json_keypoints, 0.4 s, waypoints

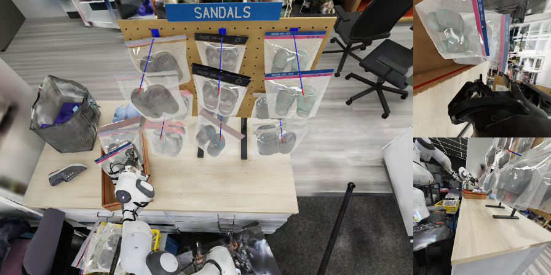R 726 239 259, 84 -16 -51, 51 -8 86, 59. Camera 10 -1 1447, 48 -12 -87, -35 -94 -6
{"arm": {"points": [624.7, 258.0, 320.7, 706.0, 242.4, 225.1, 746.2, 236.3, 293.3]}}

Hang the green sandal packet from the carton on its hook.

{"arm": {"points": [649.2, 265.0, 291.2, 729.2, 253.8, 193.8, 770.9, 247.4, 261.6]}}
